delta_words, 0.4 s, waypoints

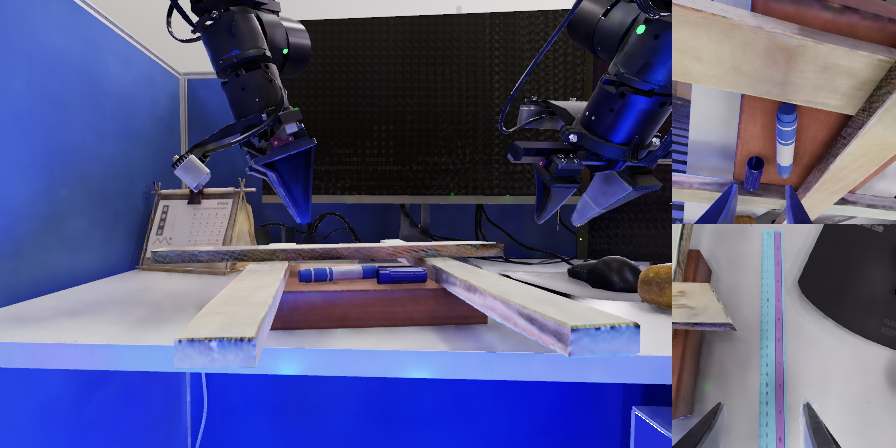R 241 9 410, -8 75 65, 99 0 11, 40. L -38 4 402, 33 94 9, -31 2 95, 26. Camera 125, 0 5 100, 100 0 0

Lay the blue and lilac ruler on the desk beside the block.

R left 1 tipaway 0 open 1 L left 6 up 24 near 6 tipaway 1 cw 1 open 1
